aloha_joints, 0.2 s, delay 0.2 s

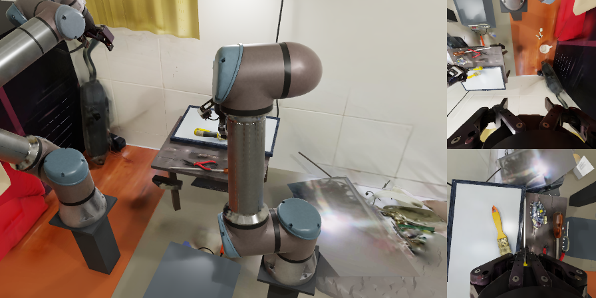R joints 113 -76 112 -126 -90 -73, 427 -22 90, 0 1 -100, -99 -12 -1, 5. L joints 73 -126 112 -102 -82 -15, 371 408 422, 46 -1 -89, 0 100 -1, 88. Camera -593 -321 938, 73 21 -65, 28 -96 0
[1.266, -2.203, 1.951, -1.777, -1.439, -0.264, 1.00, 1.974, -1.324, 1.955, -2.204, -1.576, -1.278, 0.06]

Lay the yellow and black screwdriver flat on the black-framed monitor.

[1.266, -2.203, 1.951, -1.777, -1.439, -0.264, 1.00, 1.993, -1.034, 1.570, -2.099, -1.575, -1.186, 0.00]
